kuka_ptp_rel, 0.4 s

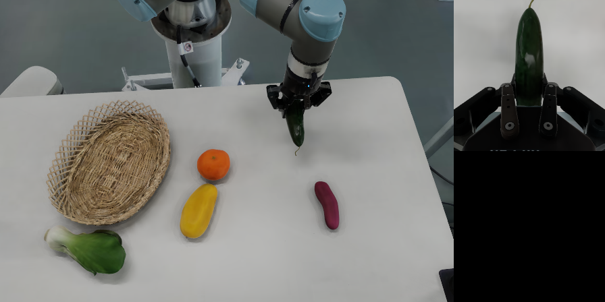R joints 163 -96 -121 -53 89 44, 268 397 90, 0 0 -100, 47 -88 0, 38. Camera 789 446 869, -42 -17 -89, -40 92 2

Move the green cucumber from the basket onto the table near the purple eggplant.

PTP_REL {A1 2.23, A2 -5.38, A3 -0.22, A4 5.62, A5 0.01, A6 0.26}
GRIP(0.0)
